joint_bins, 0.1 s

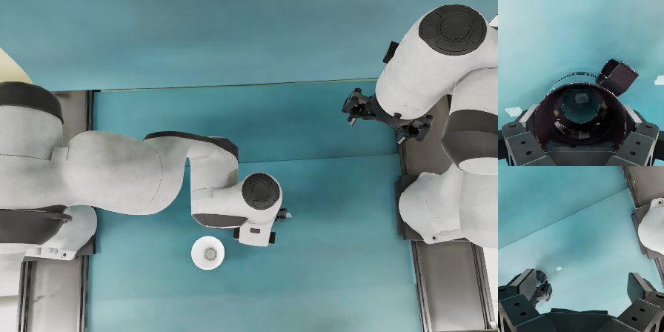R joints -12 -59 -6 -152 -4 92 52, 100 -244 399, -2 -1 -100, -43 -90 2, 85. L joints -6 16 2 -139 -1 156 55, -5 -23 57, 0 0 -100, 18 98 0, 71. Camera -157 6 1180, 24 -1 -97, -4 -100 0

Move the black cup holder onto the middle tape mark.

128 128 128 128 128 128 128 255 128 130 128 129 128 129 129 135
